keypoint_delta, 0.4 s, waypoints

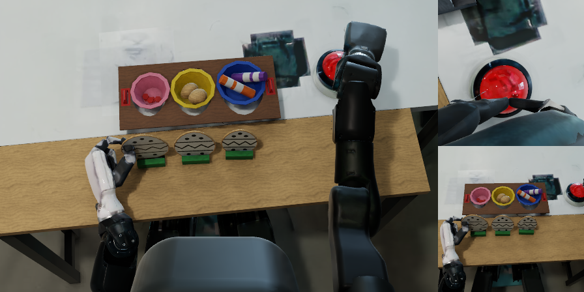R 275 1107 662, -21 95 25, 24 -20 95, 0, tips -29 111 166, -34 134 178, -33 98 111, -53 109 113, -68 107 107. L -190 1123 452, 75 20 63, -57 -27 77, 0, tips -25 137 115, -18 167 117, -5 129 78, 15 132 75, 29 136 74. Camera 1215, 0 93 37, 100 0 0

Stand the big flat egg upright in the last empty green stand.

R500500500i500500500 L501514499499501500499501500t500499500i500500500
